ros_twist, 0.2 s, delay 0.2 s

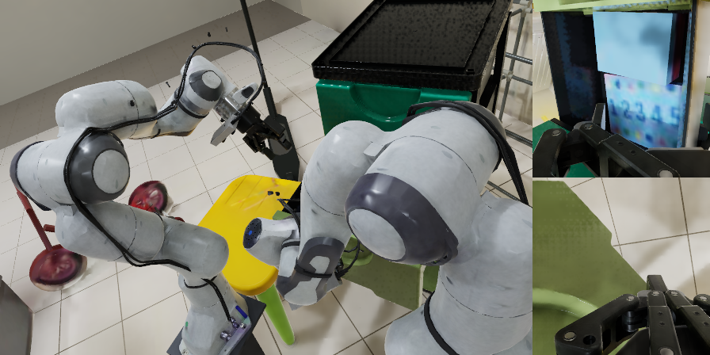R 176 13 565, 35 -33 -88, -51 72 -47, 0. L 368 221 814, -1 -63 -78, 10 77 -62, 88. Camera -303 -283 1457, 57 50 -65, 47 -85 -24

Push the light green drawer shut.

right_twist: {linear: {x: -0.002, y: -0.001, z: -0.001}, angular: {x: 0.00, y: 0.01, z: -0.01}}
right_gripper: {position: 0.000}
left_twist: {linear: {x: 0.005, y: 0.018, z: 0.010}, angular: {x: 0.02, y: 0.01, z: -0.01}}
left_gripper: {position: 0.088}
